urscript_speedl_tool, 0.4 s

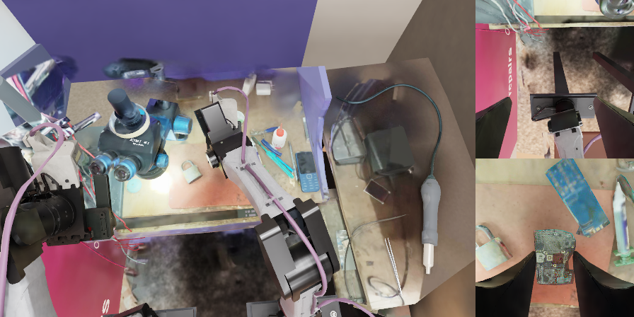R -46 797 373, -6 83 56, 100 2 7, 38. L -276 573 134, -2 89 46, 100 -2 8, 87. Camera 884, -1 91 41, 100 1 0

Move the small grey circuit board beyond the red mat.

speedl(in_tool([0.089, 0.033, 0.083, 0.28, 0.01, -0.43]), a=5) # right
rq_move(255) # right
speedl(in_tool([0.000, 0.000, 0.000, 0.00, 0.00, 0.00]), a=5) # left
rq_move(0) # left
